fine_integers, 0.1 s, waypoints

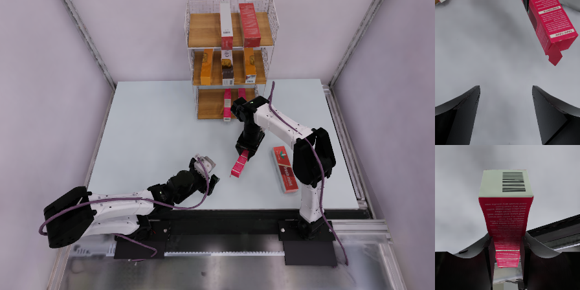R 268 -88 108, -4 -2 -100, -49 -87 4, 28. L 195 47 103, 69 -64 -35, -69 -72 -5, 67. Camera -173 9 947, 50 1 -86, 0 -100 -2
26844,-8843,10807,30067,-7824,-531,2773,19491,4695,10296,21195,-8960,15018,6699

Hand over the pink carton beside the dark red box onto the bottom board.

28569,-9680,13524,29106,-11760,-124,0,18873,82,13936,19881,-8137,15889,6646
